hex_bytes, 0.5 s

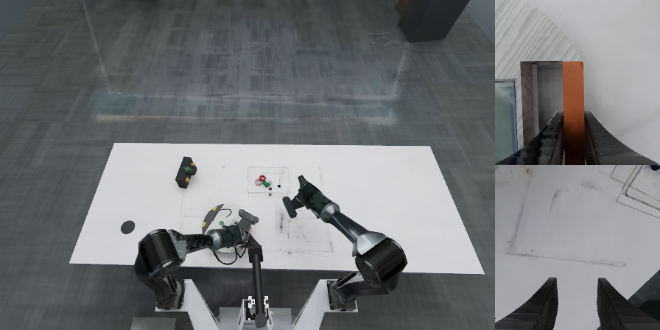R 221 911 425, 23 89 40, -39 -29 88, 30. L -32 1011 300, 15 96 25, 87 0 -50, 13. Camera 1059, -2 85 53, 100 2 0

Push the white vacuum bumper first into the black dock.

800800800800800800B007626627D36F47F4B63FFF
